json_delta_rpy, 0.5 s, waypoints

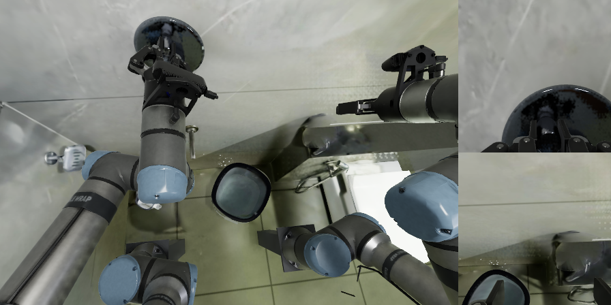R 379 -365 1028, 48 -2 -88, -2 -100 1, 88. L 486 109 1145, 100 0 1, 0 -84 -55, 24. Camera 121 26 1457, 34 -9 -94, -9 -99 6

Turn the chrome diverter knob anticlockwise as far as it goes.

{"left": {"position": {"x": -0.3, "y": -0.3, "z": -0.6}, "rotation": {"roll": -53.8, "pitch": 0.0, "yaw": -0.4}, "grip": 0.00}}
